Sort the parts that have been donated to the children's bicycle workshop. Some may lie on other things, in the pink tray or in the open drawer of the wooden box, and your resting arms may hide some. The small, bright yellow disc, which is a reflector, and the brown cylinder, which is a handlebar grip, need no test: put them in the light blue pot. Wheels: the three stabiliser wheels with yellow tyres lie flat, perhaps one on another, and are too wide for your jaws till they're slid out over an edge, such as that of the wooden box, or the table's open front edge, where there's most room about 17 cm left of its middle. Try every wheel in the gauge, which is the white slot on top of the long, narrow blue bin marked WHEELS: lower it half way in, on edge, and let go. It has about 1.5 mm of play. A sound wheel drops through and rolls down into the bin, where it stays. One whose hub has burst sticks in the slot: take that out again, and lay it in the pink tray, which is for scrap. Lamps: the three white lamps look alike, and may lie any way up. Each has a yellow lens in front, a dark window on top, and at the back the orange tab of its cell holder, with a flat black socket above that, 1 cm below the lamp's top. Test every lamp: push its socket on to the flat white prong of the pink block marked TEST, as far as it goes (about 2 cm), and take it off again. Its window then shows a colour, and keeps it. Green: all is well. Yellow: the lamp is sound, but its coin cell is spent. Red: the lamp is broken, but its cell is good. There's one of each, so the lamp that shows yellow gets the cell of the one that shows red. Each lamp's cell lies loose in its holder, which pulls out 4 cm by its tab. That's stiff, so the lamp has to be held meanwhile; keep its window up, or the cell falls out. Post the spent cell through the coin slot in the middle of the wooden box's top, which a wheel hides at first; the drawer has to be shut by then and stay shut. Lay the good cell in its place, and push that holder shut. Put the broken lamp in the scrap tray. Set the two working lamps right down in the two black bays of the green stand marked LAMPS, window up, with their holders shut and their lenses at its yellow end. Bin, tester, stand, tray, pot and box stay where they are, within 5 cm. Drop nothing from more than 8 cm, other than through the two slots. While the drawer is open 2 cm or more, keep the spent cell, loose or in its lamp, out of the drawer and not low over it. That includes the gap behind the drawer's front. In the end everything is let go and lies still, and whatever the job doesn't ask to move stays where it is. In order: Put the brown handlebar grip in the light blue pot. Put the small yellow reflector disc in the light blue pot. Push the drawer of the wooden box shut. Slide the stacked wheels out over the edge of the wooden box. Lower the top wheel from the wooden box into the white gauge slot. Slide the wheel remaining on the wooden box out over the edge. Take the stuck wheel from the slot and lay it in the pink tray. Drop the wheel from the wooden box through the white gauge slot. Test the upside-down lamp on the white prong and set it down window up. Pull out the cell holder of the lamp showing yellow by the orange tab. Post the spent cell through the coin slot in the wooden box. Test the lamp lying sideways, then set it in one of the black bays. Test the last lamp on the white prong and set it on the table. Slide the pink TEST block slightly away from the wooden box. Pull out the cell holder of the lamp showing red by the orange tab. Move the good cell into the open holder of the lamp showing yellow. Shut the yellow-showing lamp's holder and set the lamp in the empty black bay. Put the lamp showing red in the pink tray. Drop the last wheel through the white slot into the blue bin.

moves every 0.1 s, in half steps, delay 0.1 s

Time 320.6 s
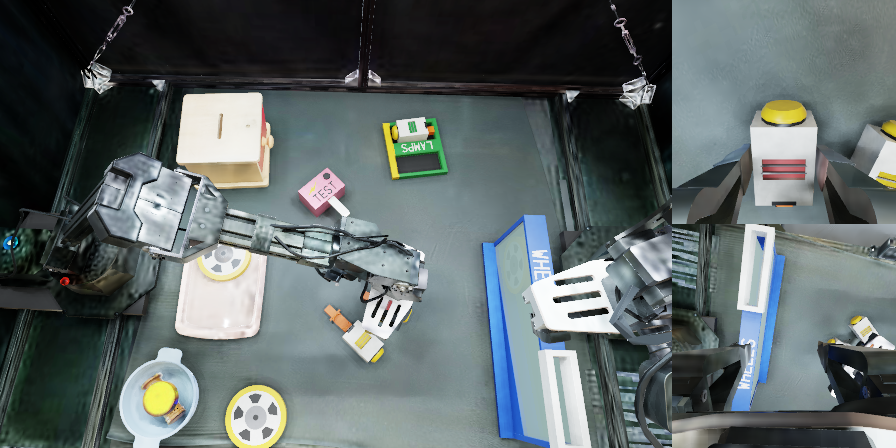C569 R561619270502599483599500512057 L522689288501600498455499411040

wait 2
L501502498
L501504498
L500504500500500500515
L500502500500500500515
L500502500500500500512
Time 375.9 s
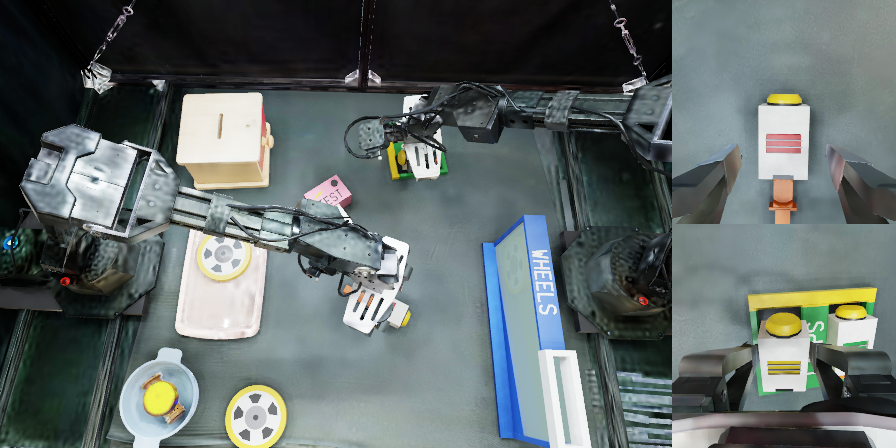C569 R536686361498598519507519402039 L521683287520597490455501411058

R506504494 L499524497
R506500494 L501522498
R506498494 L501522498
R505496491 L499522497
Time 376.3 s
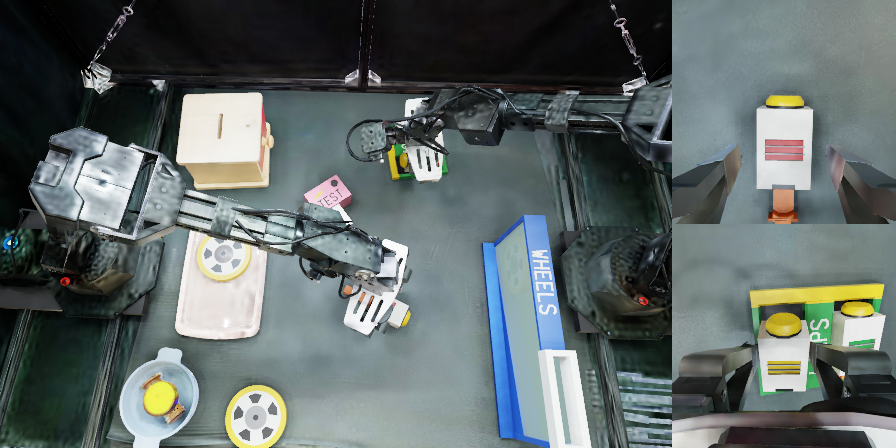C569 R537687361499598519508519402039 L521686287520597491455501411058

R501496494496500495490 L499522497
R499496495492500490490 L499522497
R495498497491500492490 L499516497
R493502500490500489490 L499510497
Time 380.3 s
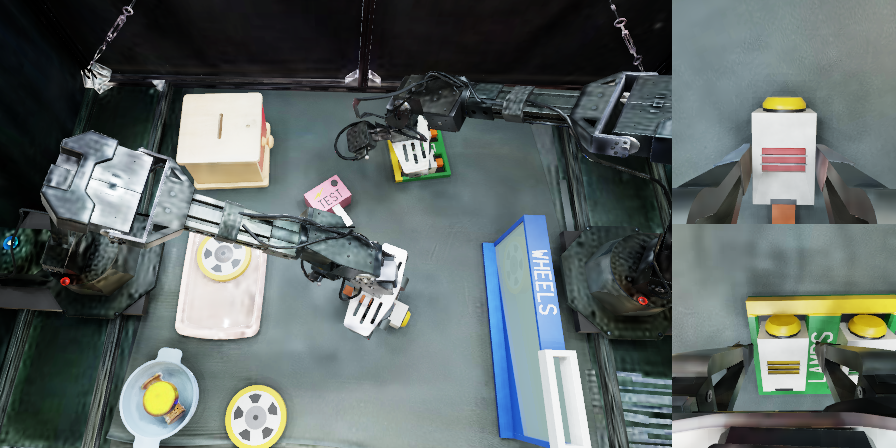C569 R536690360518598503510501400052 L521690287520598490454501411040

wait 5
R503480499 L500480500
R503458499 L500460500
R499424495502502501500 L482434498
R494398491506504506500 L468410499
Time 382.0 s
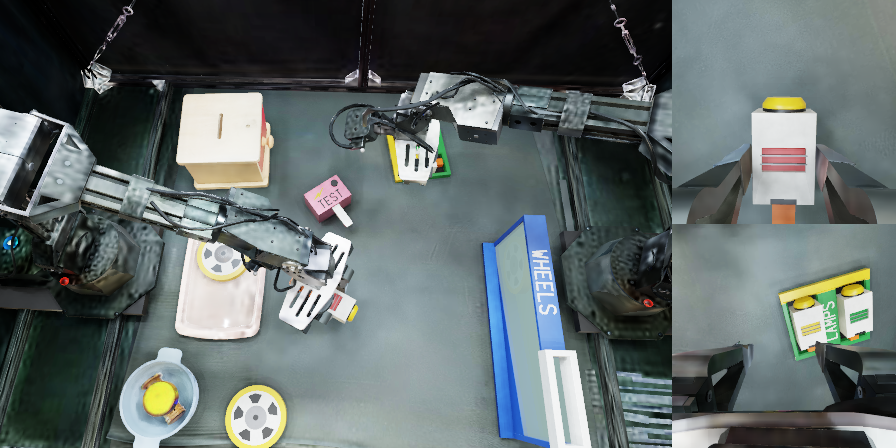C569 R532666348509598516485517403052 L495679288518598490452500412040

R493456451515516518500 L416488495
R491456453514516520500 L416490495499502497490
R490458452514516520500 L415494497
R491458453512516519500 L415496497498502499490
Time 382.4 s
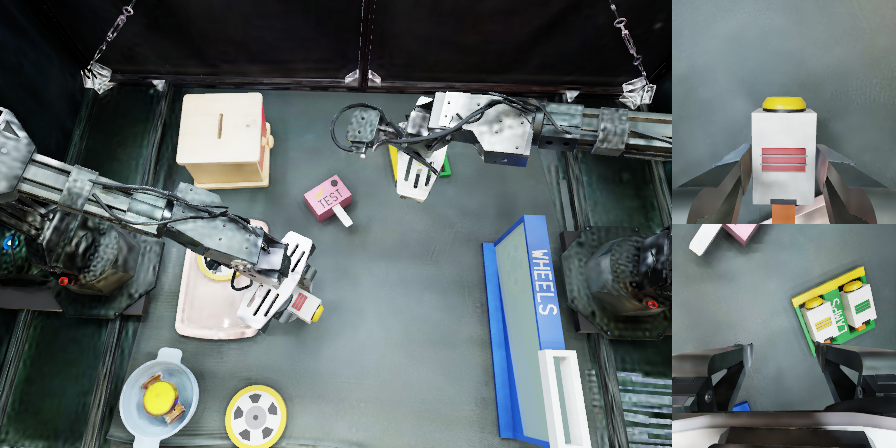C569 R530659339500597523471522407052 L481677287519598490451500413040

R493460451509516520500 L415496497
R493460451508516521500 L414498499
R493462454508516521500 L415500497500502500490
R491458450506516525500 L414502499
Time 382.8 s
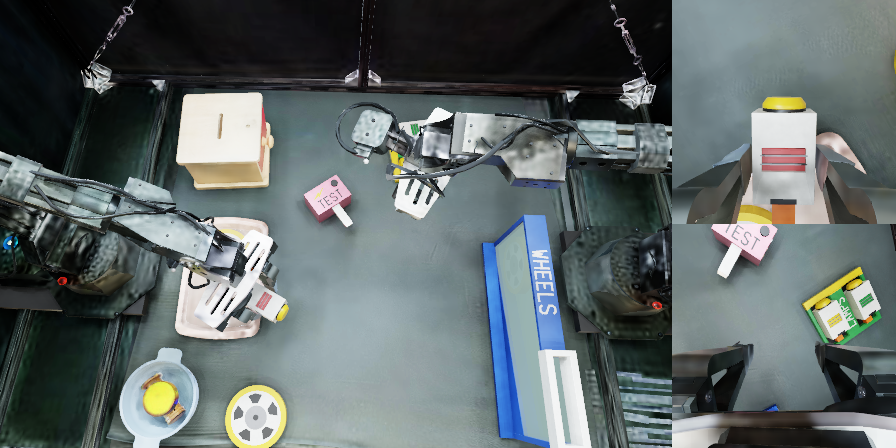C569 R528652331490595528456522413052 L466676287519598489450500413040

R488454446507518527500 L414504499
R489464456505512522500 L432506500
R493468458502510520500 L456524499499502502490
R494470464502512520500 L472540499
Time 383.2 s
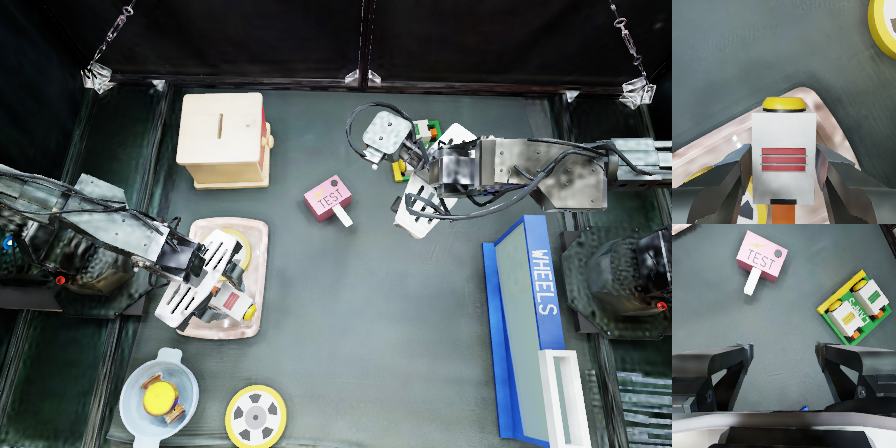C569 R525645322479593532444515419052 L454676287520597489450500414040

R495474469501510517500 L481540500
R497480475502506513496 L488540500
R498486480501504510500 L490542501
R499490486502502508500 L491536499
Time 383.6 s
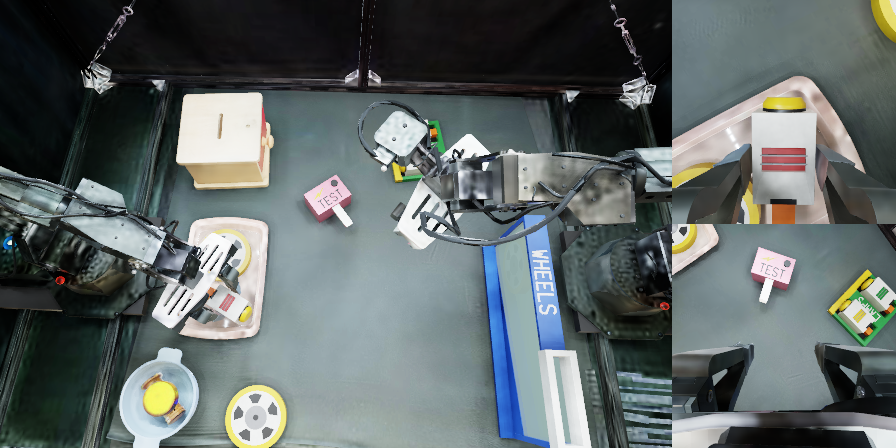C569 R524640317472590533437508423050 L452681287521597488450500414040

R501496491 L491532499
R502500497 L491530499
R503502499 L493528500
R504502498 L490528501
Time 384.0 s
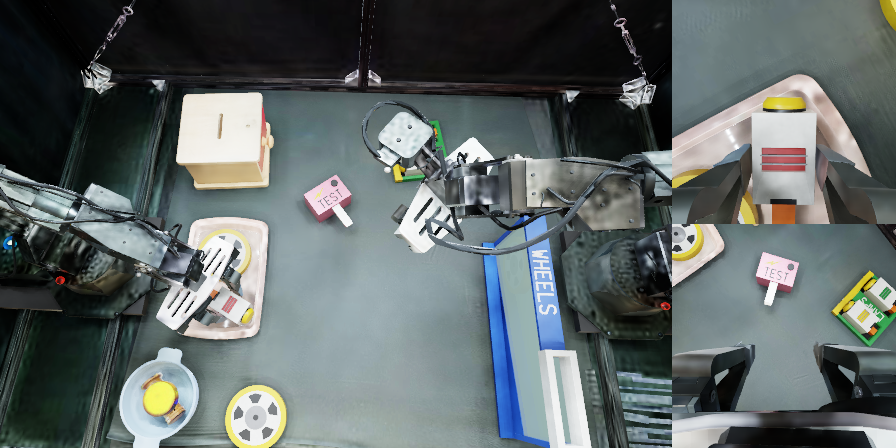C569 R523639316470590533435507424049 L452685287521597488450500414040

R504502498 L490528501
L490526501
L490520501
L490516501
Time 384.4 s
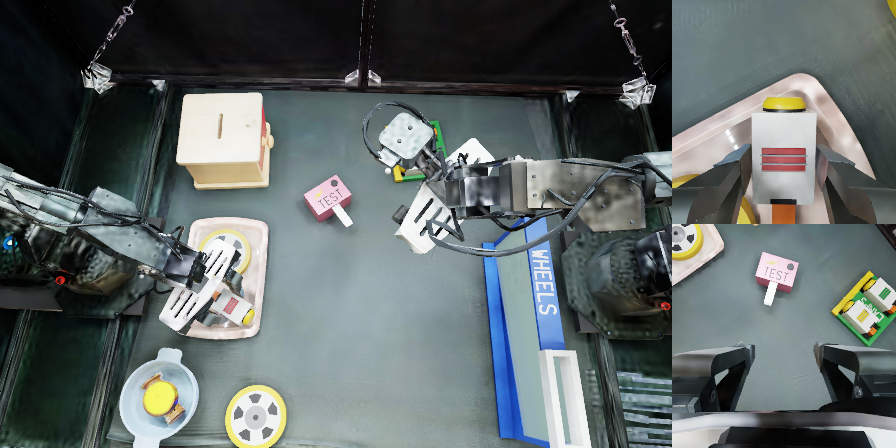C569 R524639316470589533436507424049 L452687287521597488449500414040

L490512501
L490514501
L490514501
L490512501
L490512501
L490512501
L490512501
L490512501
L490512501
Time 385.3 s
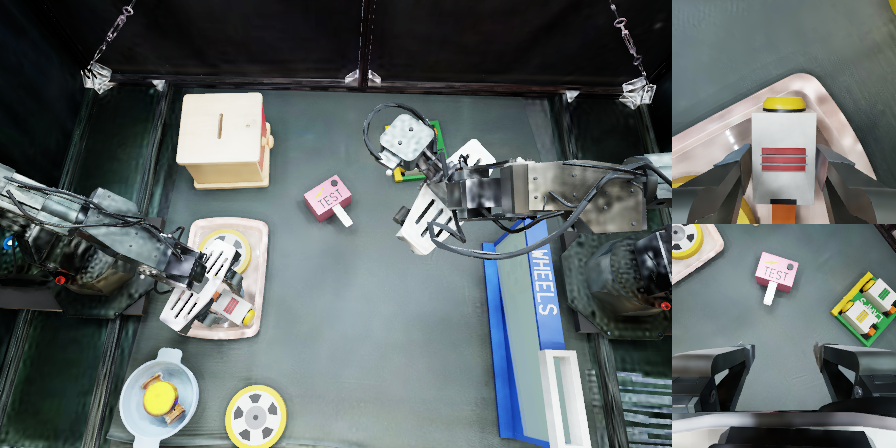C569 R524639315470589534436508423049 L452688287521597488450500414040

L492510502
L493508500
L493508500
L495508501
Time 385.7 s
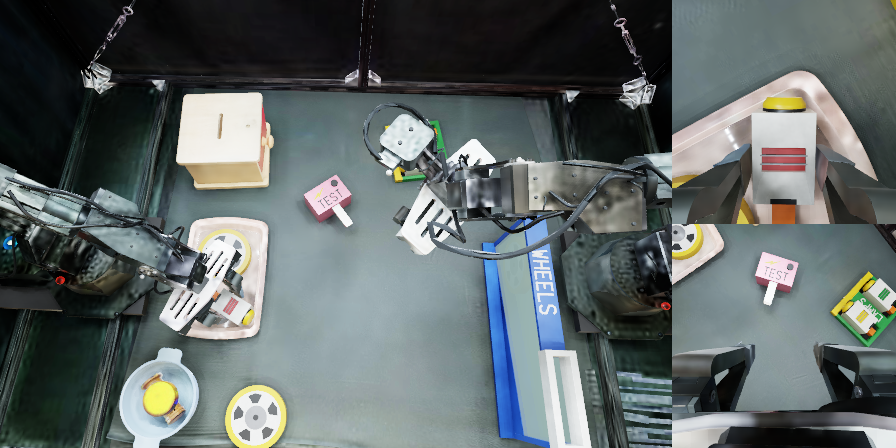C569 R524639315470589534436508423049 L452688287520597488449500414040

L493508500
L493508500
L493508500
L493508500
L493508500
L495506501
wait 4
R500492481492504505500 L497502501502500501514
R498482461484508511500 L497502501502500501514
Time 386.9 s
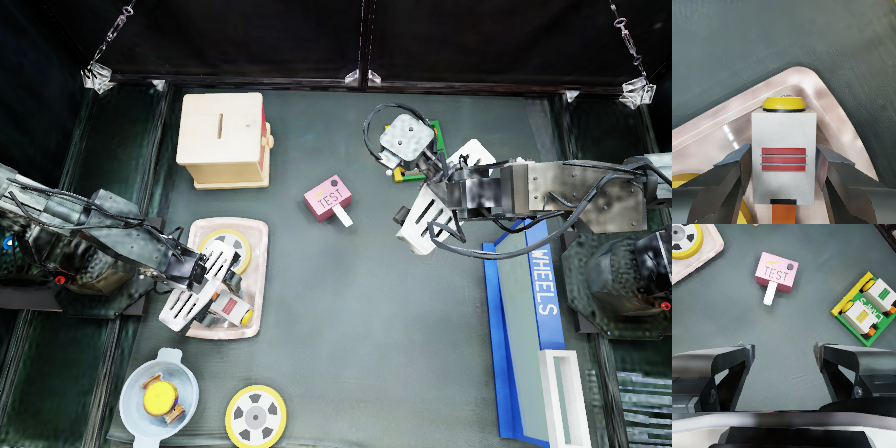C569 R524639315470589533436507424049 L451689287519597488449500414040

R495470439477512519500 L500482500500500500511
R494462426472514523500 L500460500
R494468445480508518500 L504460500
R493466442479508520500 L511442493500504496500
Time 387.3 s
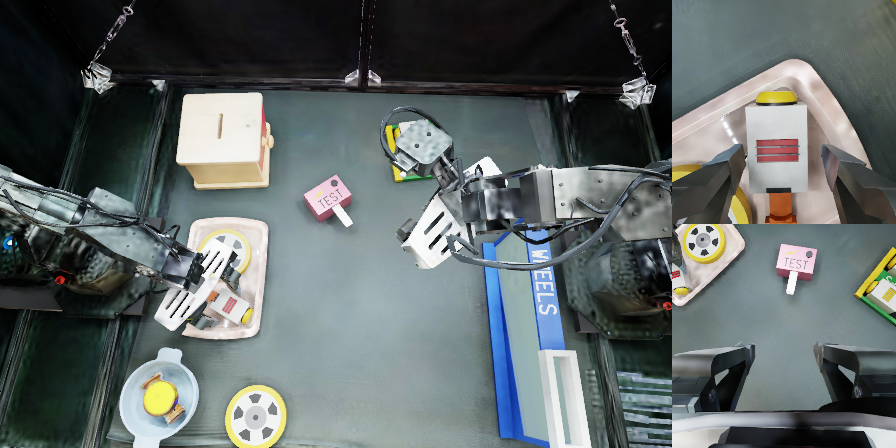C569 R524635306464590524430491429049 L449687287517598489448499414052

R490462435475512522500 L515426488502506497500
R494470445480508518500 L515436488502506497500
R495470443478508517500 L518460471503518499500
R493466435474512519500 L525476455504528500500
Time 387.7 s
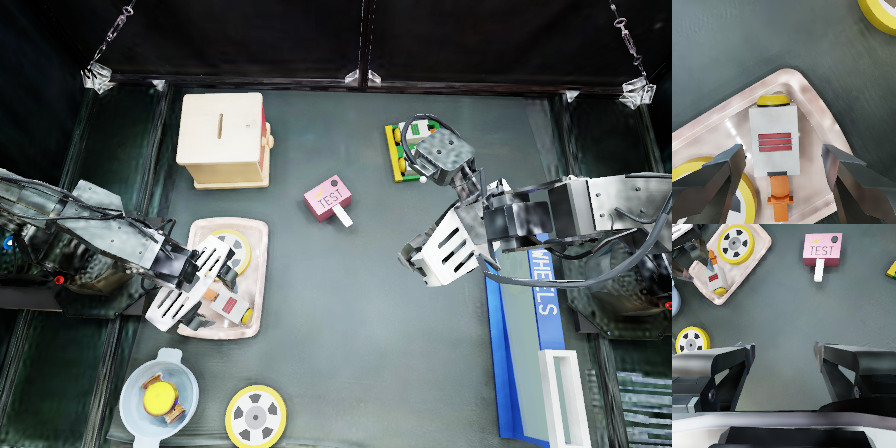C569 R523630296455588515427474437049 L450678286516598489445500417052

R496474446481508516500 L521484461504524500500
R495472443481508516500 L522490457506528501505
R495470436476512520500 L525494452508532502505
R497476447482508515500 L522494460506526501500
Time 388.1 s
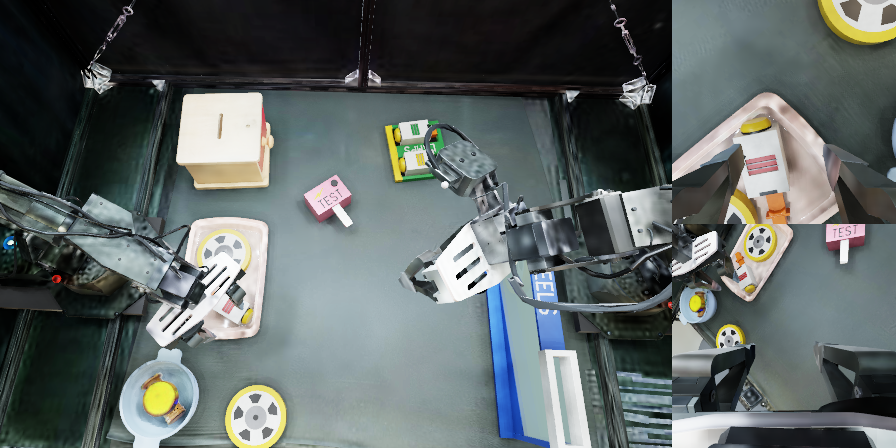C569 R522625286446584507426457448049 L453677278512599490432501427054

R497476444481506516500 L522494457506528501500
R495472439477510519500 L526494450506534501500
R496478449483506516500 L521492459504526500500
R498478442482506517500 L523492455506528501505
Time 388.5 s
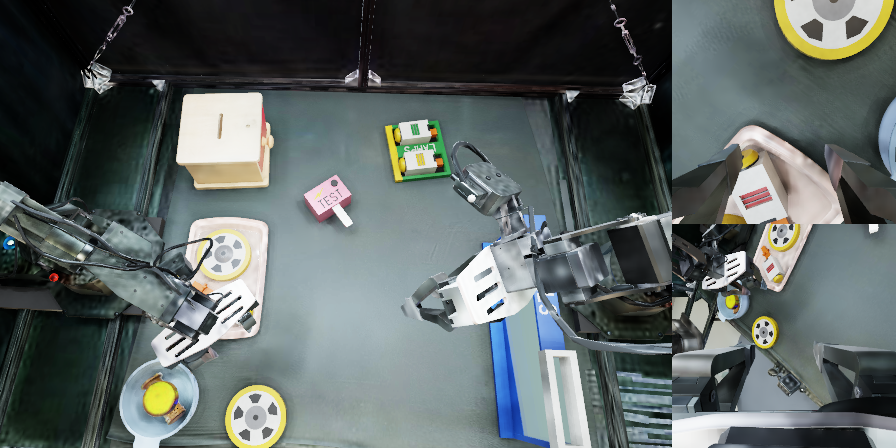C569 R521620276438578499429443460049 L455678271507599492419501441056

R495474439477512519500 L526494450508532502505
R496478449483508516500 L522492460504526500500
R496478446483506516500 L522492457504528500500
R493472439479510520500 L526492450505532503500
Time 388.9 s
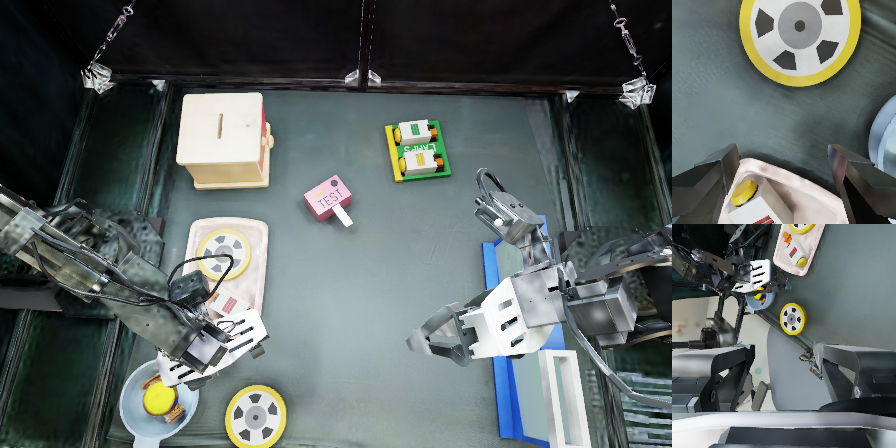C569 R521615266430571494433431473049 L458678263503600495410501456060

R495480450483506516500 L521492459506526501500
R496480449486506515500 L519504469503518499500
R496478453485510517500 L516516477501514498500
R496478449485508517500 L517518480501512498500
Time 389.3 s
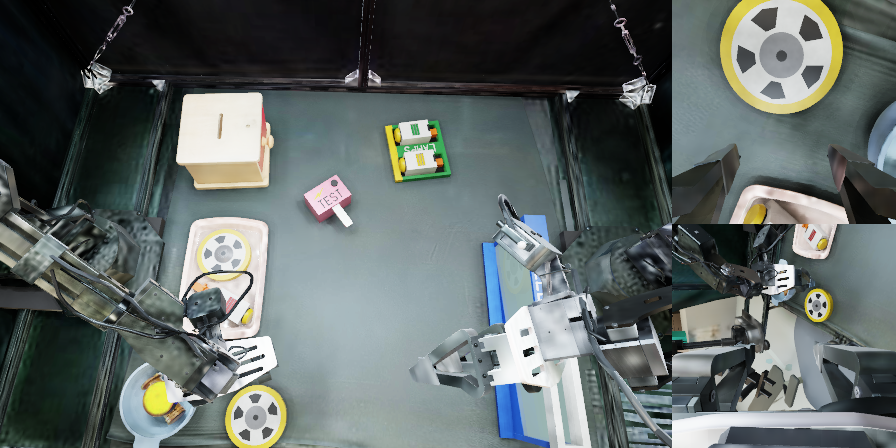C569 R520611258422562490439422489049 L460680257499600499405499469060

R497490463494502510500 L516506486499506497500
R493498473496502507500 L512500491
R492500474496502507500 L512500496
R493500470496502507500 L509500496
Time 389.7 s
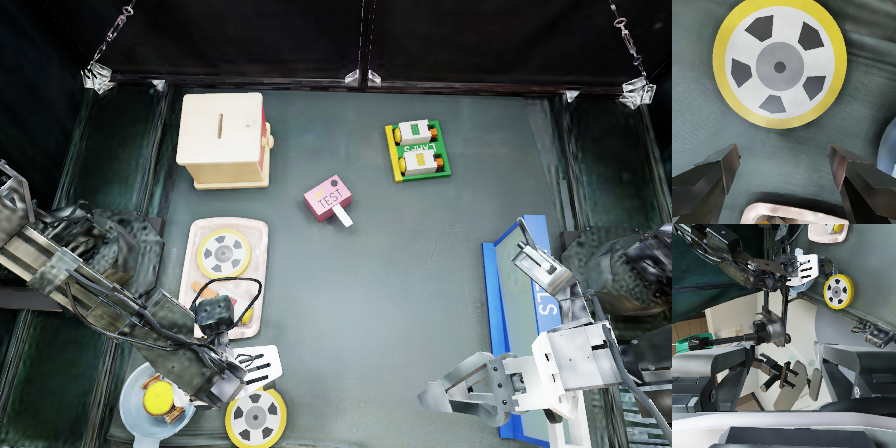C569 R520607252417555489445417498049 L461684256499600499404499472060

R494500471497502505500 L508500498
R493502477 L505500499
R492502483501500503500 L504498500
R492498483500500504500 L504496500
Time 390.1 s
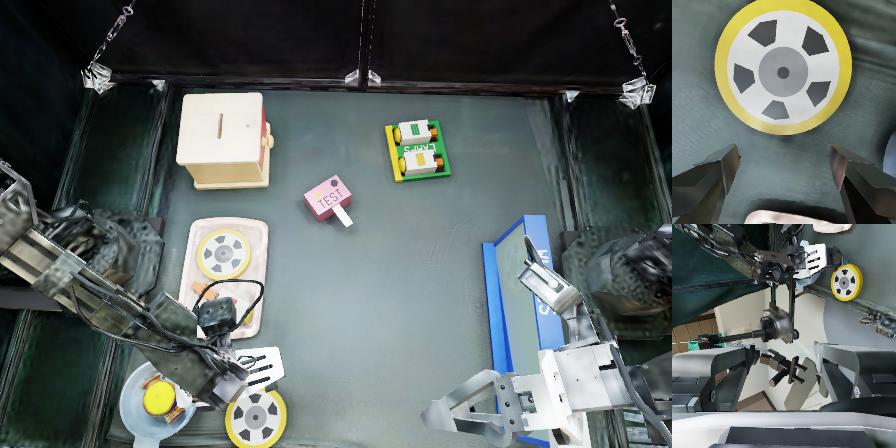C569 R521606248416553488447415502049 L461685255500600499404499472060

R492496483499502506500 L504494500
R494496480499502506500 L504494500
R494498480 L504494500
R492502486 L504494500
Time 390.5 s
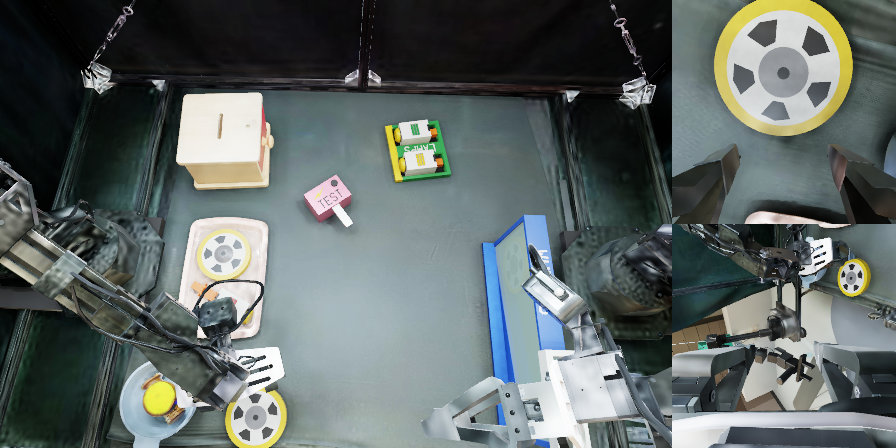C569 R520605246414549488450414506049 L461685255500600499404499472060

R494500491 L504492500
R493500493 L504492500
R493500493 L504492500
R493500493 L504492500
R493500493 L504492500
R493500493 L504492500
R493500493 L504492500
R493500493 L502494501
R493500493 L503494499
R493500493 L504494498
R493500493 L501494498
R493500493 L501494498
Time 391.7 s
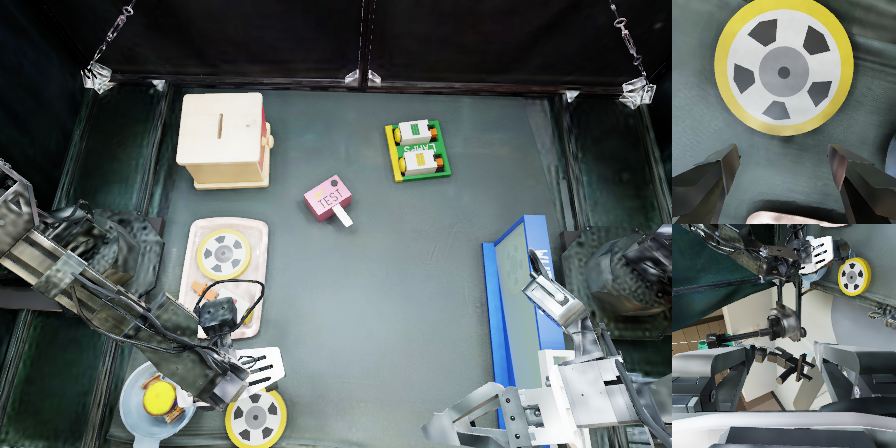C569 R520605245414549489450414506049 L462685255500600499404499473060

R496498495 L501494498
R498498496 L503494499
L503494499
L503494499
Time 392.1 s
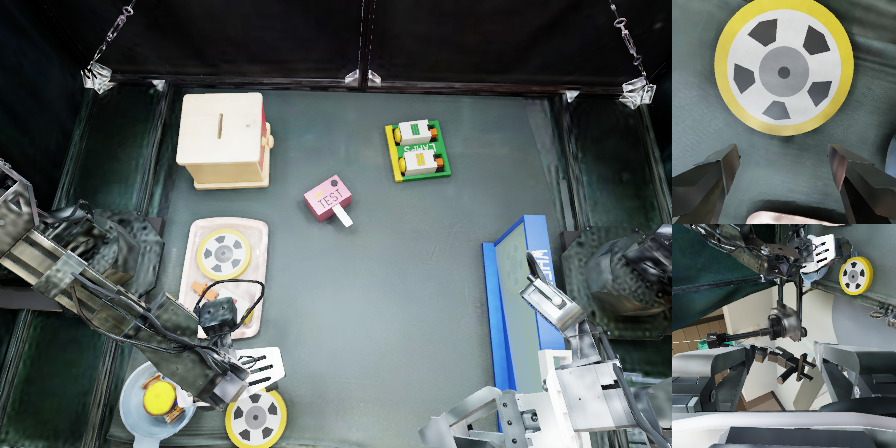C569 R519605245414549488450414506049 L462685255500600499404499473060

L501494498
L501494498
L503494499
L503494499
L503494499
L501494498
L501494498
L503494499
L503496499
L503496499
L501512498
L502530497
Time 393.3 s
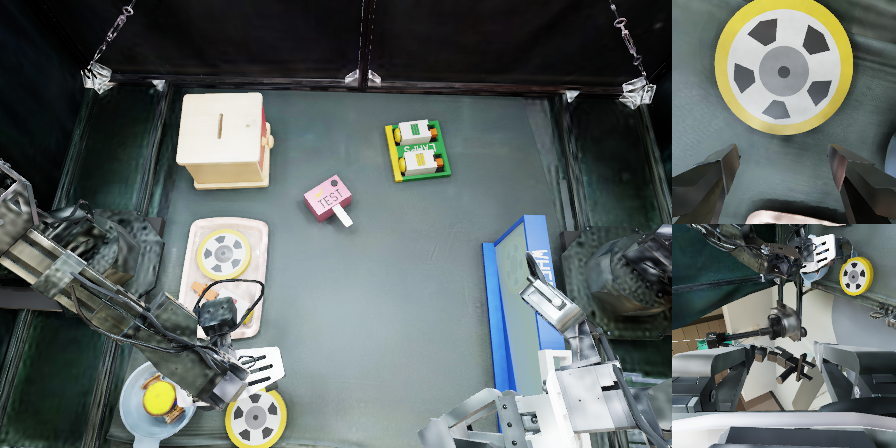C569 R519605244414549488450413505049 L462685255500600499404500473060

L501542494
L500550496
L503536480
L506524466
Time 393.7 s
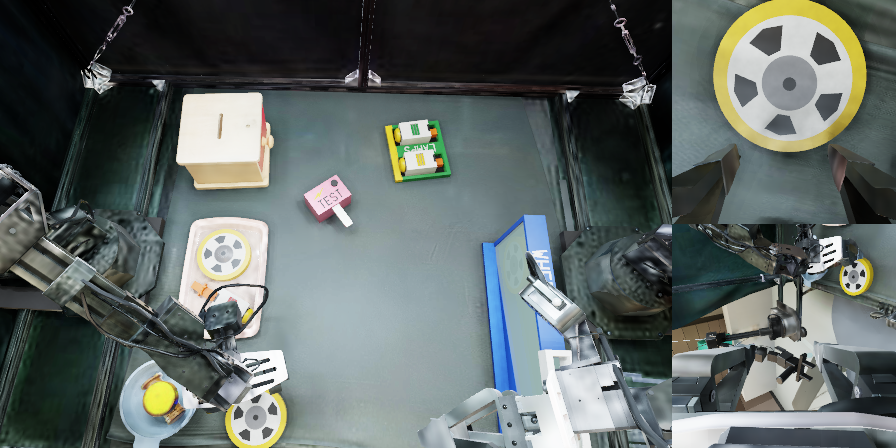C569 R519605244414549488450413505049 L463690254501600498404501473060

L511512451
L512510446
L504512458
L500500500500500500500
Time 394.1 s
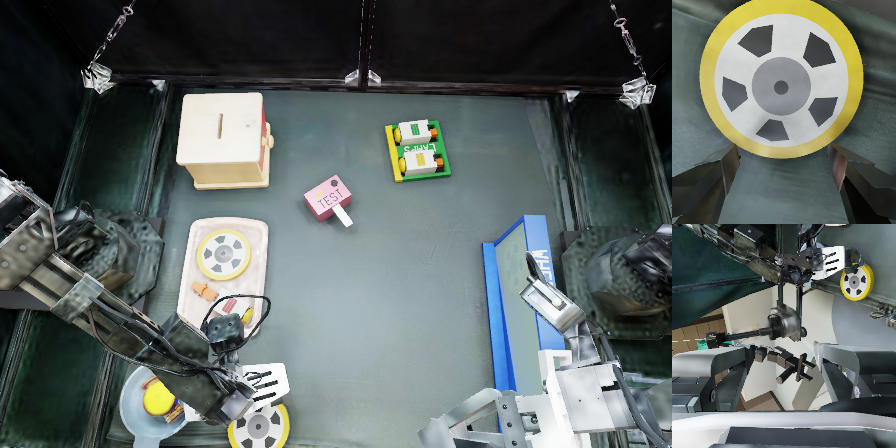C569 R519605244414549488450413505049 L463691250501600499404500474060

L500500500
L501500505
hold
hold
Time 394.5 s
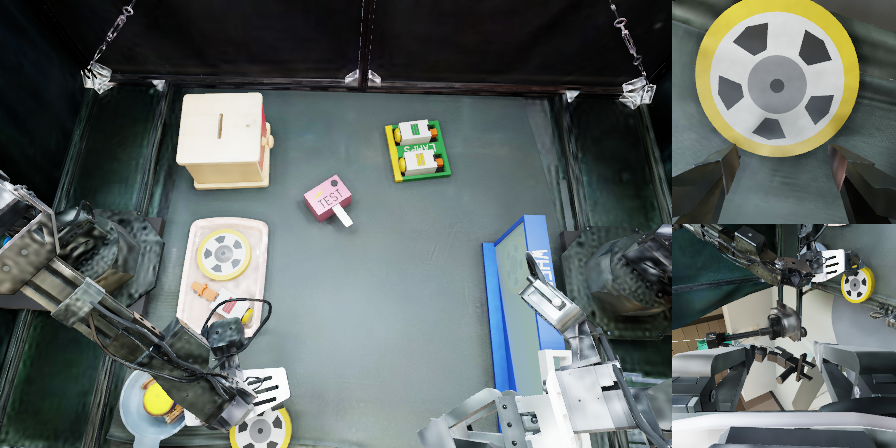C569 R519605244414549488450413505049 L463691249501600499403500475060

hold
L508500498500502500500
L514502497500508500500
L515502498500508500500
L513506494500506500500
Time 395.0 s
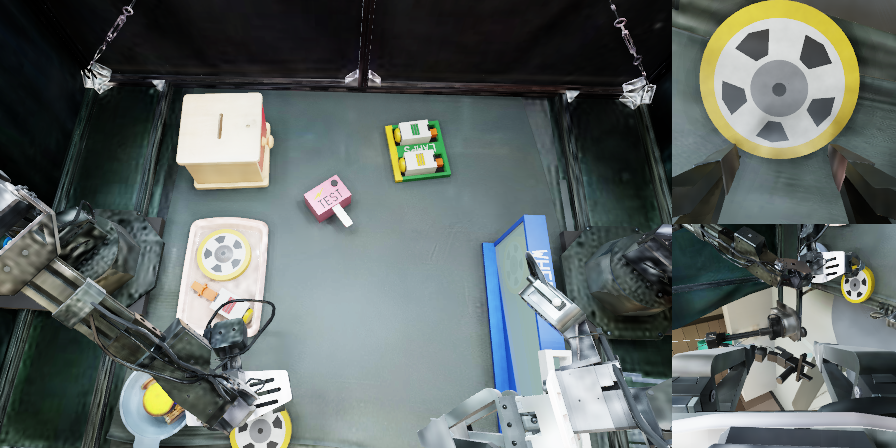C569 R519605244414549488450413505049 L464691248501600499402501478060

L511506490500506500500
L510506492
L507506488
L505506484
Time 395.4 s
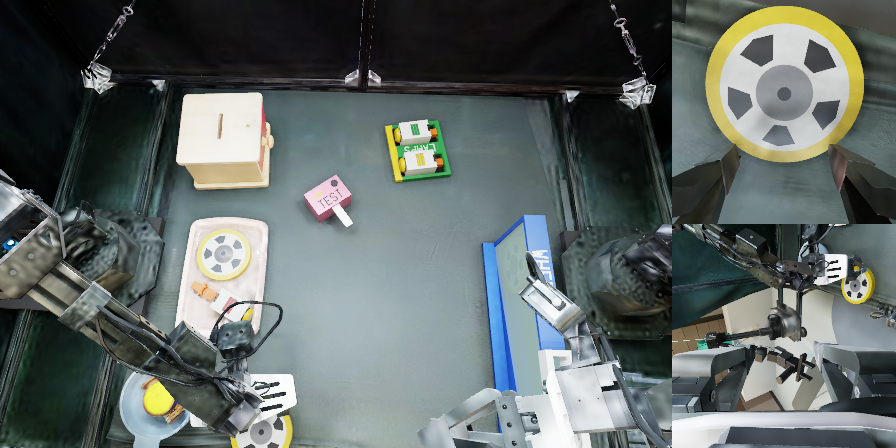C569 R519605244414549488450413505049 L466691247501600499402501481060

L503506483
L500508484
L501506479
L500508481
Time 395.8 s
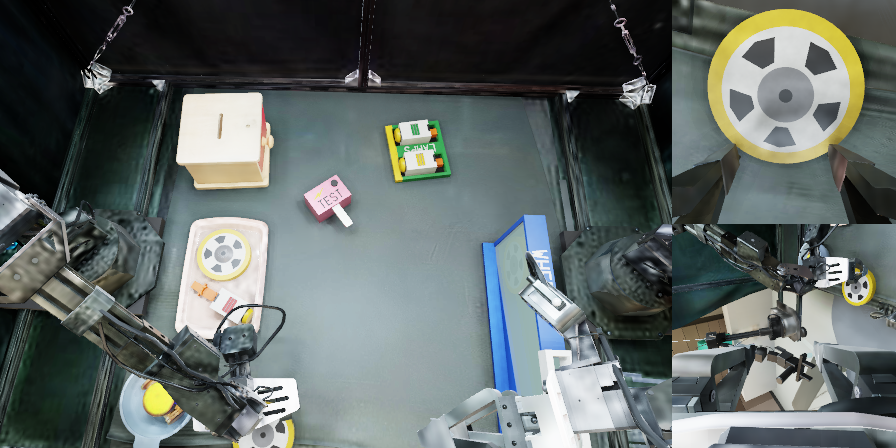C569 R519605244414549488450413505049 L467690246501600499402501481061

L500508481
L501508479
L500508481
L498508480
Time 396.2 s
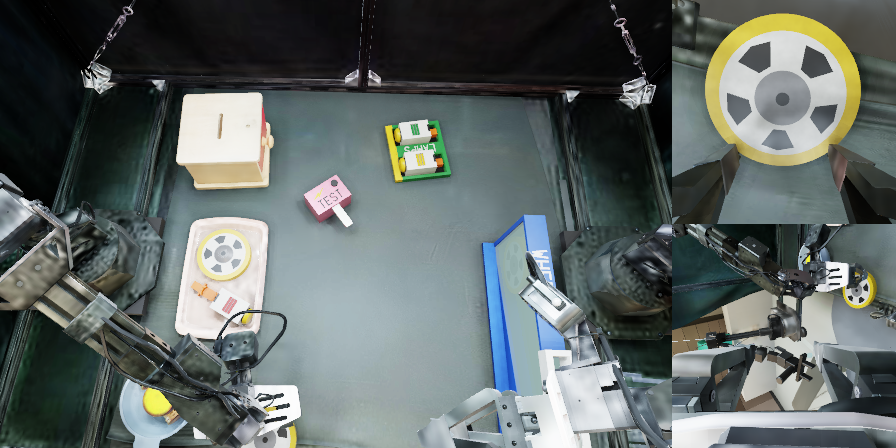C569 R519605244414549488450413505049 L468690243501600499402501481061

L499508478
L500508481
L500508481
L499508478
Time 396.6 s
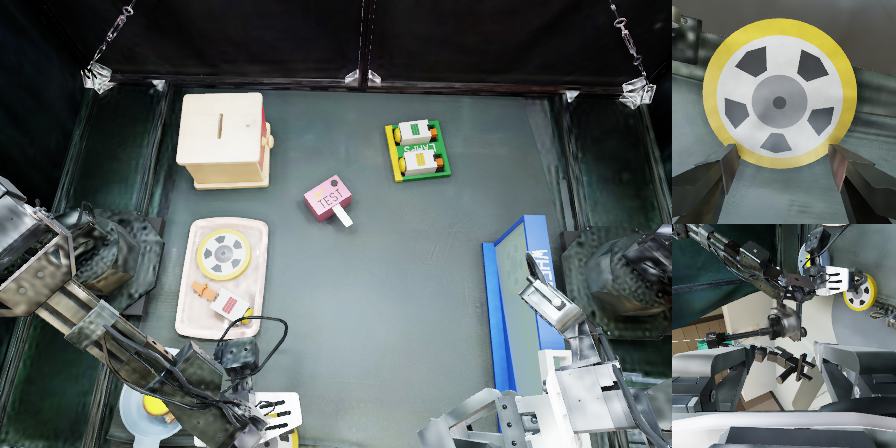C569 R519605244414549488450413505049 L468690241501600499402501481061

L498508480
L497508486
L495510492
L495510492
